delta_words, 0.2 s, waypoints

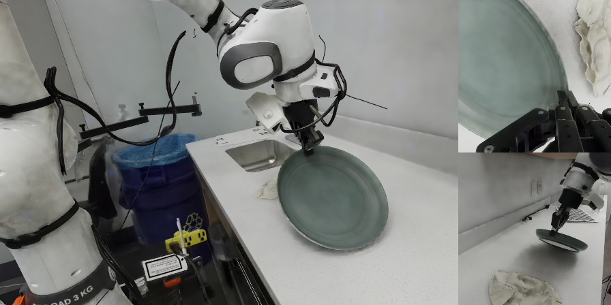R 157 239 645, 16 92 35, -25 -31 92, 5. Camera 404, -5 31 95, 99 16 0

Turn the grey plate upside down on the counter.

R right 16 up 53 near 9 tipaway 14 ccw 2 tipleft 3 close 5
